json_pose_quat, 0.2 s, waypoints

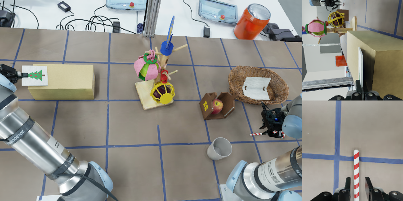R 353 -516 51, 0 0 -100, 100 7 0, 25. L 604 597 123, 19 -96 -22, -5 21 -98, 3. Camera 1 199 954, 49 -16 -86, -8 -99 14
{"right": {"position": [0.353, -0.516, 0.051], "rotation": [0.001, -0.684, -0.730, -0.001], "gripper": 0.025}, "left": {"position": [0.604, 0.597, 0.123], "rotation": [0.060, -0.081, 0.776, -0.623], "gripper": 0.003}}

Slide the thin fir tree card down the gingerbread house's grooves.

{"right": {"position": [0.353, -0.517, 0.051], "gripper": 0.026}, "left": {"position": [0.604, 0.599, 0.128], "rotation": [0.060, -0.080, 0.776, -0.623], "gripper": 0.000}}
